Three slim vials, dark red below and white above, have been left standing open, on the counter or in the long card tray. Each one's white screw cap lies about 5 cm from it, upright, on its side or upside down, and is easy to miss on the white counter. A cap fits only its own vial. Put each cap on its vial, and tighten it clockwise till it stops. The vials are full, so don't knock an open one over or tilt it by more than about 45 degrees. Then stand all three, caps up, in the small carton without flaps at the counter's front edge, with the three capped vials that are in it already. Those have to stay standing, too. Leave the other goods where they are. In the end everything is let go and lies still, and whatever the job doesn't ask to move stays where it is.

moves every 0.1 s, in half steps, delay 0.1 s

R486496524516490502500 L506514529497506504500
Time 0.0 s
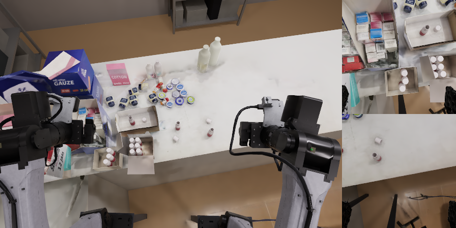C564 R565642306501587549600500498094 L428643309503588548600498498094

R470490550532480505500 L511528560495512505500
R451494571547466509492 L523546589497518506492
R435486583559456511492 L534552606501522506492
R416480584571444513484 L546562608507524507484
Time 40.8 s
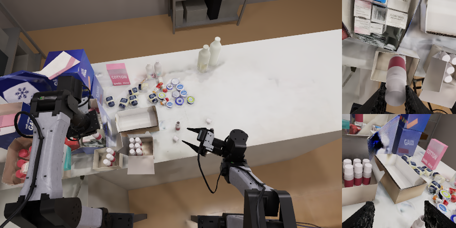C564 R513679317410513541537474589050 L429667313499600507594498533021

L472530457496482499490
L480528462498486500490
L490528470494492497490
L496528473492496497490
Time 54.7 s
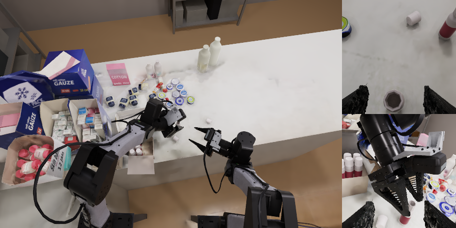C564 R520680318413512548544474586050 L510703340569565532543499410055

L498504498
hold
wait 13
L498502498500500500495
L498502498500500500495
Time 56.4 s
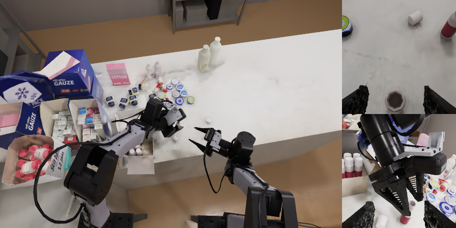C564 R520680318413512548544474586050 L509703340568565532543499410054

L498502498500500500491
L498502498500500500491
L498502498500500500491
L498502498500500500491
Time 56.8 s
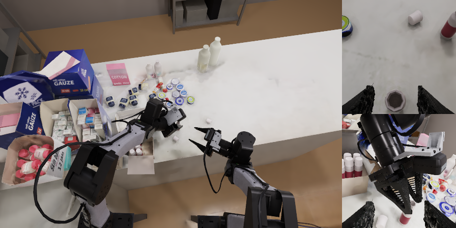C564 R520680318413512548544474586050 L509703340568565532543499410042

L498502498500500500491
L498500498500500500491
L500498500500500500491
L500496502502500500491
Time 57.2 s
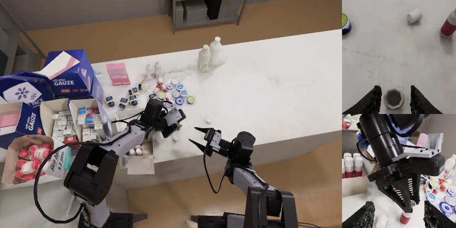C564 R520680318413512548544474586050 L509704339568566532543499410029

L500496502500500500491
L500496502500500500491
L500496502502500500491
L502496500502500500492
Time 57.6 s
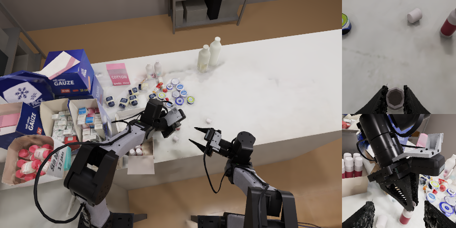C564 R520680318413512548544474586050 L509704339568566532543499410017

L502496500500500500495
L500496502500500500495
R481500493500492500500 L499468494498502500506
R460500484500486500500 L496440485494504497500
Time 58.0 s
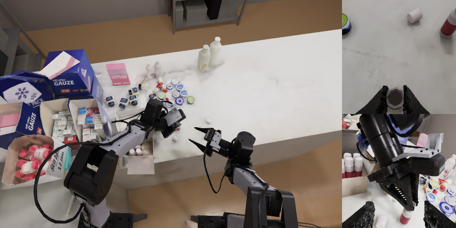C564 R520680318413512548544474586050 L509704339568566532543499410017

R462498484500486500500 L497422479499508492500
R468498487500488500500 L503404478507514483500
R485498494500494500500 L511372471521522467500
R490498496 L508356463529528456500
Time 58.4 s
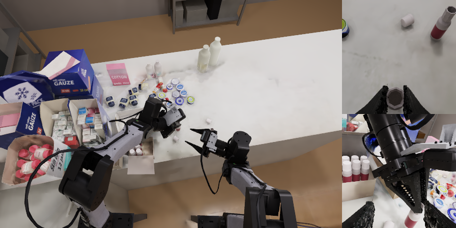C564 R516680317411512544540474588050 L509697337571564529541497409017

R490498496 L495354443534534453500
R490498496 L489350429538538449500
R492498497 L485372427533536457500
R496498497 L485394427528532462500
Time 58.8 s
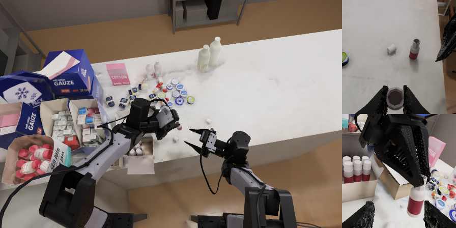C564 R515680316410512543539474589050 L507680329585546527530499405017

L487422439522524473500
L488444448519518481500
L493468467512514488500
L495488481507510491500
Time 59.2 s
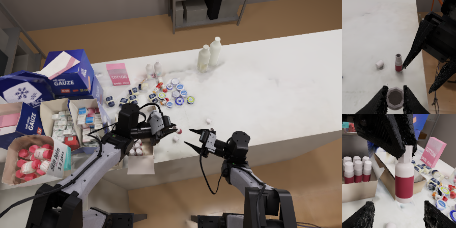C564 R515680316410512542538475589050 L505671320591535522522503403017

L498492490507508495500
L497492491507506495500
L499490494507506495500
L499490494507506495500
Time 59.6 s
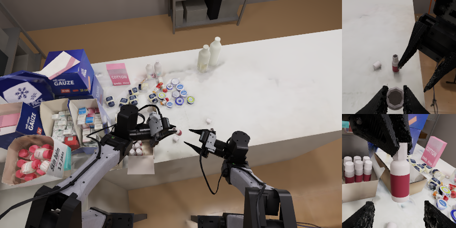C564 R515681316410512542538475589050 L504672319592534521521502402017

L499488494507506495500
L499488494507506495500
R500496500 L499490496507504497500
L498492498505504497500
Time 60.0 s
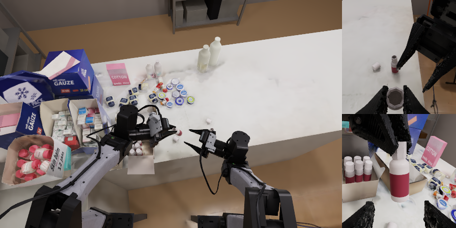C564 R515681316410512542538475589050 L504671319592532520520503402017

L500492498
L500494500
hold
hold
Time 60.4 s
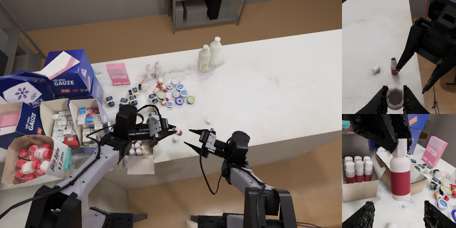C564 R515681316410512542538475589050 L504670319593531519518505402017

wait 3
R486488526508504499500
R472480550516510500500
R458494548510506500500
R458518538498506500500
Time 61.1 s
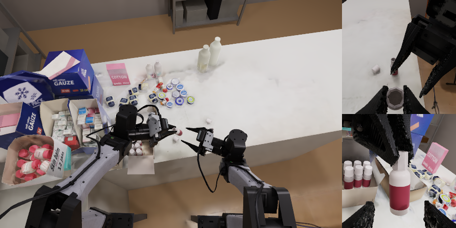C564 R511678318409510540535471589050 L504670319593531519518505402017

R470522522494506501492
R479516515496506501492
R494510515498508502489
R502508516498508500493
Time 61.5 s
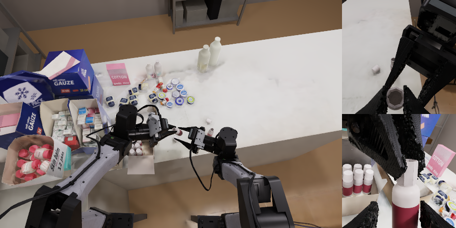C564 R505680319408511537533471590040 L504670319593531519518505402017

R505510517498510500500
R505510517496510499500
R506510515496510499500
R504510515496508499500
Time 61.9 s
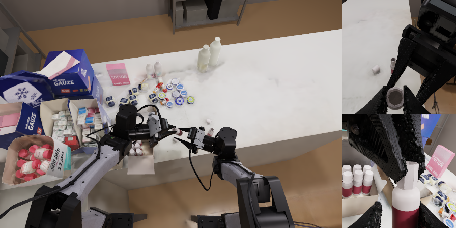C564 R504680319408511538533471590036 L504670319593531519518505402017

R504510513496508499493
R503508509498504502493
R501504506
hold
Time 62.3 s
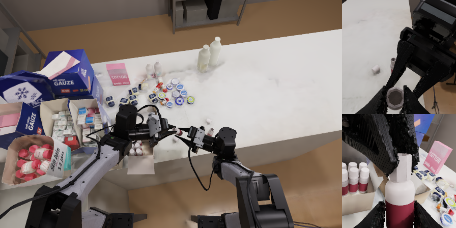C564 R505681320409512540536473589029 L504670319593531519518505402017

R500496500
R500494498
R500496498502500500492
R500498498500500500492
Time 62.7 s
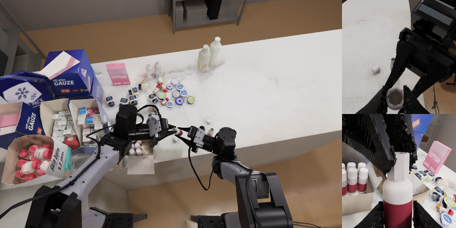C564 R505681321409511541536473589027 L504670319593531519518505402017

R500498498500500500484
R500498498500500500486
R500500498500500500487
R500500498500500500492
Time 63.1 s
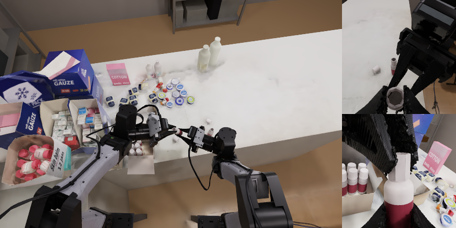C564 R505681321409511540536473589021 L504670319593531519518505402017

R500500498500500500492
R500500498500500500492
hold
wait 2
L500500500500498502519
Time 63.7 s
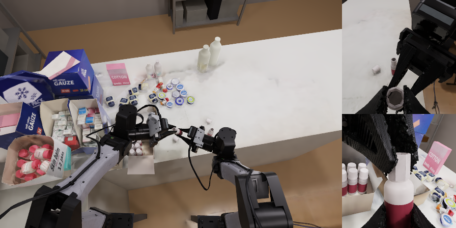C564 R505681321409511540536473589021 L504670319593531519518505402017

L500500500500498502519
L500500500500498502511
hold
hold
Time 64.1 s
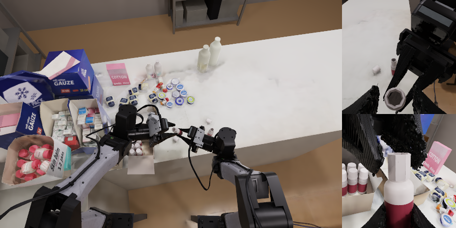C564 R505681321409511540536473589021 L504670319593530519518505402035

hold
L489480490494500501500
L479456481486500502500
R526502512498510500490 L482460487477494507500
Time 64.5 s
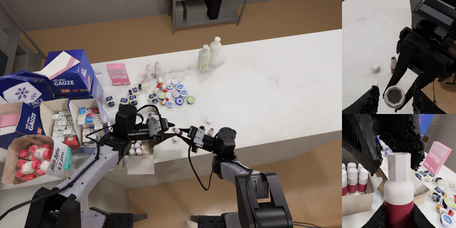C564 R505681321409511540536473589021 L504669318593532519519503402035

R553502524496518499490 L486480496468488511500
R589504538494530499490 L501522504447478516500
R615508544492538499490 L510552512430468520500
R629508544492542499490 L524580516411452527515
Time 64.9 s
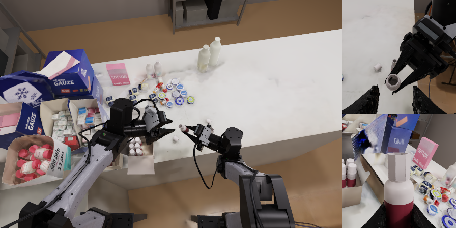C564 R514680325414511550545472585021 L502661319590537522526494404035

R635504541494544501490 L536606518396440532515
R640498534496544499490 L533632511386424541507
R643492530500544500490 L523644506383412549500
R639492517500542500490 L509646497392400556500
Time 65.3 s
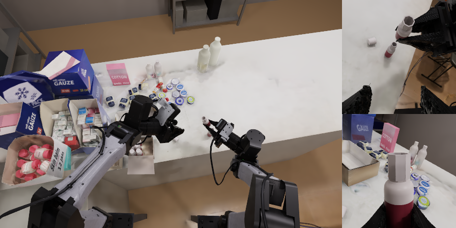C564 R537680331429511570565473571021 L509671321578559522551461424049

R634494511498540500490 L495644493401392562500
R619490504502536498490 L476638484416384570500
R607484500505532497490 L462630482430378576500
R583486499505524497490 L446614480451372583500
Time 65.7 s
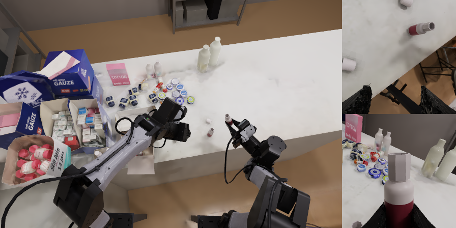C564 R558679332447511584580473554021 L514687320548586518587456477049

R569486497505520497490 L433600477468370588500
R543504499500512500490 L426580482490374588500
R525522498495508503490 L421562488507380588500
R512520500495504503490 L426544495520396580500
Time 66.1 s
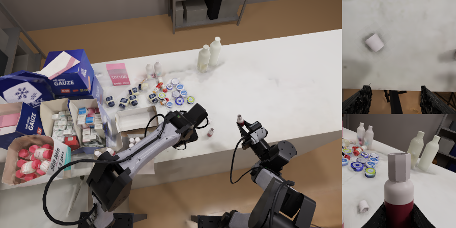C564 R568679331456511589585472546021 L513697319505598520593488535049

R510522502493502503490 L433530500529412573500
R510520502493502503490 L445524500529430559500
R510520502493502503490 L459522502529444547500
R508520501493502503490 L473528506523458532500
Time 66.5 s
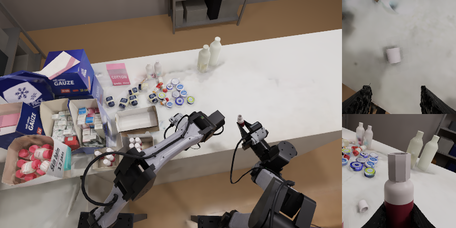C564 R568679331456511589585472545021 L512699321473592527572501570049

R508520503493502503490 L486536510519466521500
R506518503 L485546504507478517500
R506514503 L483556495499486518500
R504506501 L478552488495492519500
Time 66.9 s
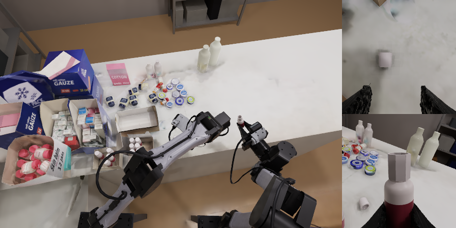C564 R569681331456512589585475545021 L514700324468589531560494580049

L478546488495496519500
L478542488495498519500
R502496502 L478540488495500519500
R502496502 L478540488495500519500
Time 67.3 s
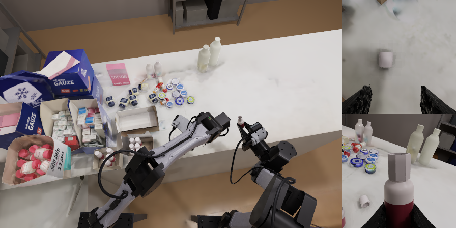C564 R569682331457513589586476545021 L513701324467589531558494581049

R502496502 L478540488495500519500
R502496502 L479538489495500519500
R502496502 L481530489496500516500
R502496502 L485514492496500512500
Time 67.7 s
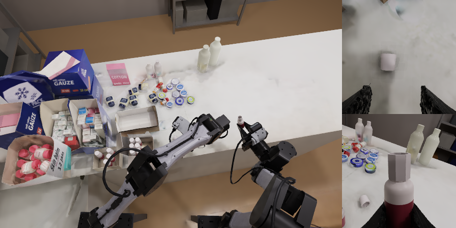C564 R569682331457513589586475545021 L513705323463588530558496581049

R500496502 L487498494497500506500
L492494497
L496494497
L496496499
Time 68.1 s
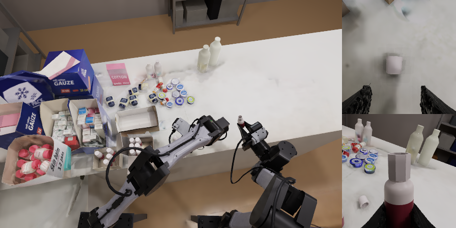C564 R569682331457513589586475545021 L511707322459587529558500581049

L498496500
L500496500
L500496500
L500496500
L500496500
L502496502
L502494502
L502494502
L502494500
L502494500
L504494501
L502496500
L502506514505502495500
L502518529508504489500
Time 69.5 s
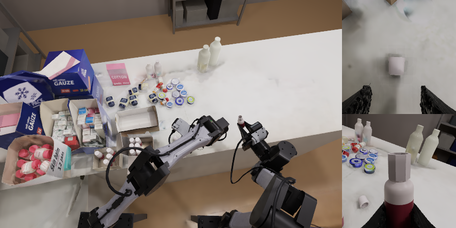C564 R569682331457513589586475545021 L510707322459586528558501581049

L497534530507504491500
L497538534508504489500
L493532529507502493500
L489526521505502495500
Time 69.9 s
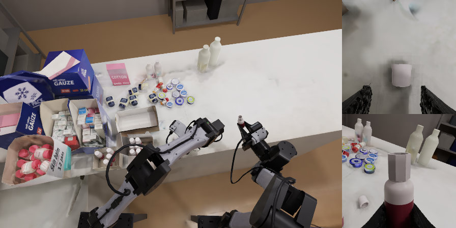C564 R569682331457513589586475545021 L507714322457586527559504581049

L499510520507502493500
L503500519507502493500
L511490522509502491500
L509490522507502493500
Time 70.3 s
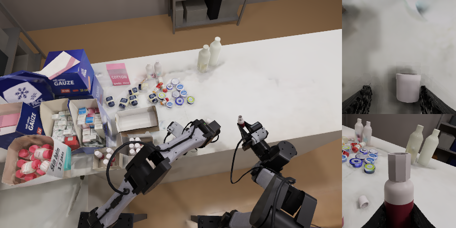C564 R569682331457513589586475545021 L505718322457586526559505581049

L509490520507502493500
L507490519507502493500
L507490517507500493500
L506492513507500495500
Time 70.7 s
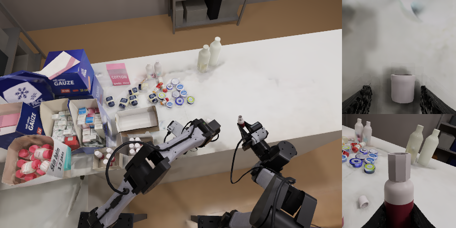C564 R569682331457513589586475545021 L506717323459587527559503580049

L503498507
hold
L498504498
hold
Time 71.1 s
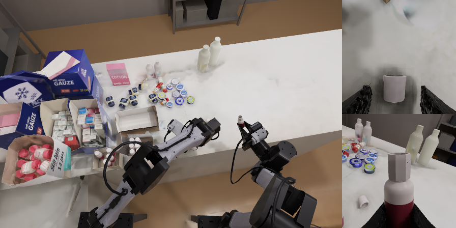C564 R569682331457513589586475545021 L506716325460587530559500580049

hold
hold
hold
L500500500500500500492
L500500500500500500492
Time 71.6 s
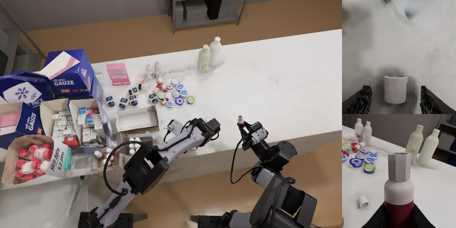C564 R569682331457513589586475545021 L506717325460587530559500580047

L500500500500500500484
L500500500500500500484
L500500500500500500484
L500500500500500500484
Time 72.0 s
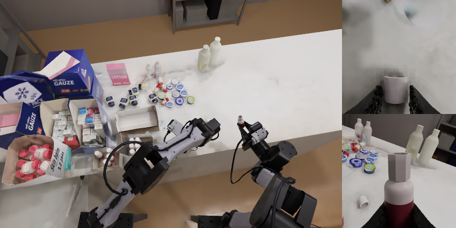C564 R569682331457513589586475545021 L506717325460587530559500580026

L500500500500500500485
L500500500500500500487
L500500500500500500492
L500500500500500500492
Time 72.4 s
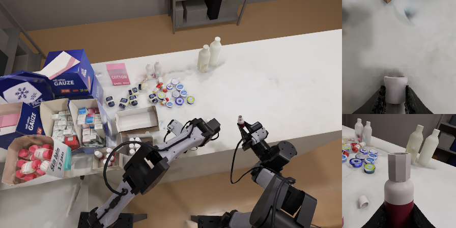C564 R569682331457513589586475545021 L506717325460587530559500580020

L493466491493500503492
L487430482489500504490
L489420466473500494490
L493422452458498481490
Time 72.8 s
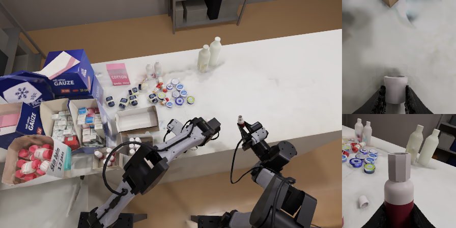C564 R569682331457513589586475545021 L506715324459587529559501580020

L489444425433496463490
L484464404413494450490
R471500504502492500490 L496450392399494424490
R444500508502484500490 L510426382391492404490
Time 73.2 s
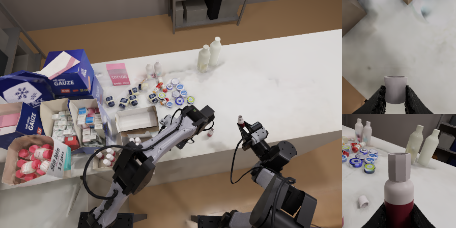C564 R569682331457513589586475545021 L503703319476597506558510581020

R403500509500472500490 L528392395399492383490
R377504509498464502490 L545366408409490369490
R360502501500460500490 L549344435427486359490
R357500494500458500490 L549326459442480353490
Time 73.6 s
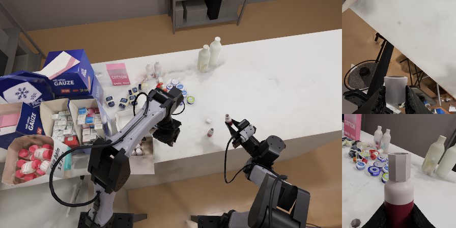C564 R554681333443512581577473558021 L501690311527591467559512580020

R357496484502458500490 L536320487461476360490
R360494476502458500490 L523320506474472366490
R365494467502460500490 L509342520488472385490
R372496462502460500490 L499362530499474401490
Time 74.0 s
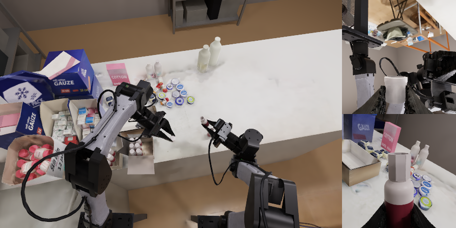C564 R529681330425512565560473575021 L501669310576554463549491587020

R389496460500466500490 L495394532504478424490
R403498459500470500490 L491418531508482438490
R425498464500476500490 L494454525501488458490
R440498468500480500490 L499484522496492471490
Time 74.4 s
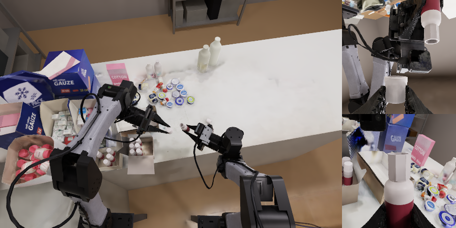C564 R511681324413512548544473586021 L498658314591532473535477591020

R465502480498488500490 L503490517493494477490
R480508487496494499490 L508490513493496481490
R491508493 L508484515493496479490
R493508495 L510482516493496479490
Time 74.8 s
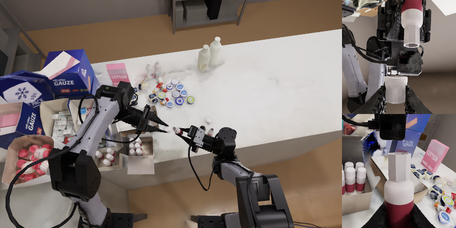C564 R505681321410512542538473588021 L497659314592530474533476591020

R495508495 L510482516493496479490
R495508495 L510484516493496481490
R495508495 L508486515493496483490
R495508495 L506488513494496485490
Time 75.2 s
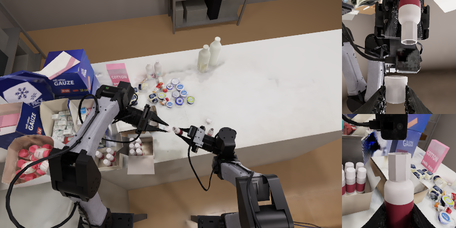C564 R505681321410512542538473588021 L497658314593527474532476591020

R495506495 L517504519502498486490
R497506495 L527520520510500489490
R499506496 L524532514503500494490
R500506498 L517540505492500499490
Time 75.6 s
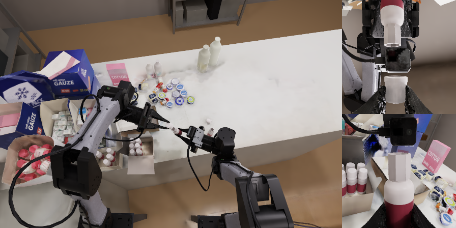C564 R504681321410512542538473589021 L498659318595522477529471591020

R500506498 L515530496490500500490
R500504498 L511522492490500500490
R500504498 L509512491492502501490
L509502491494502501490
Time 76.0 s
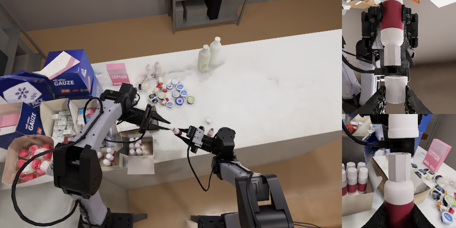C564 R504681321410513542538474589021 L499663319595521477528473592020

L509500491
L509500491494502501490
L509500491
L507500493
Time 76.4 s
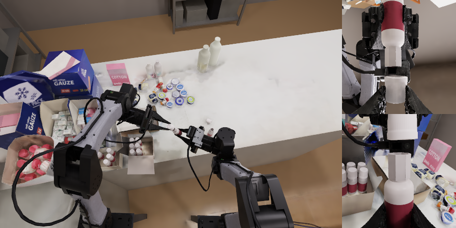C564 R504681321410513542538474589021 L499663318595521477528474592020

L505500495
hold
hold
hold
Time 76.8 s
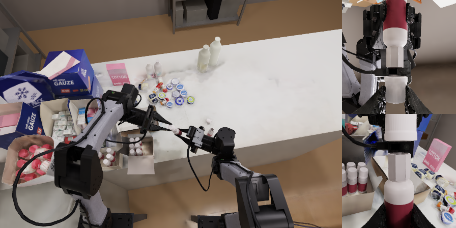C564 R504681321410513542538474589021 L500663318595521476529476593020

hold
hold
hold
hold
